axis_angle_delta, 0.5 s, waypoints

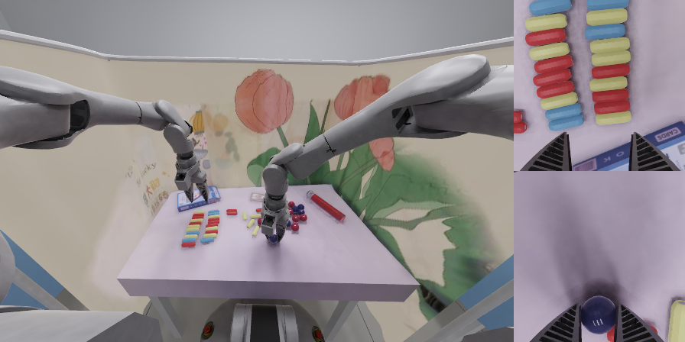R 320 -35 26, 11 -3 -99, 33 94 0, 34. L 453 306 104, 15 1 -99, -2 100 0, 60. Base. Camera -122 25 579, 88 2 -48, 3 -100 1

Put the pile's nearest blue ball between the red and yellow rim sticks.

right gripper: 4.9
left position: 0.0 0.0 0.0; rotation: -0.89 -0.08 0.44 0.1; gripper: 6.0
base: 0.0 0.0 0.0
